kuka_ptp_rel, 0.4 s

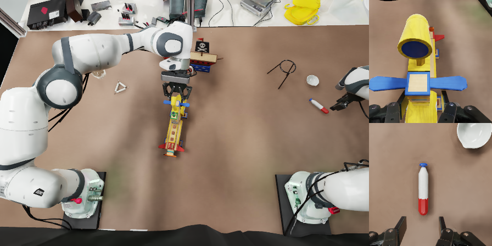R joints 5 5 -30 -149 6 154 -76, 392 -725 86, 0 0 -100, 69 -72 0, 52. L joints -13 59 -44 -69 12 83 135, 386 81 129, -64 13 -75, 17 98 2, 54. Camera 10 0 946, 31 4 -95, 1 -100 -4

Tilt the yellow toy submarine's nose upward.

R: GRIP(52.1)
L: PTP_REL {A1 -0.01, A2 -0.04, A3 -0.07, A4 -0.04, A5 0.07, A6 0.09, A7 -0.15}
L: GRIP(10.8)
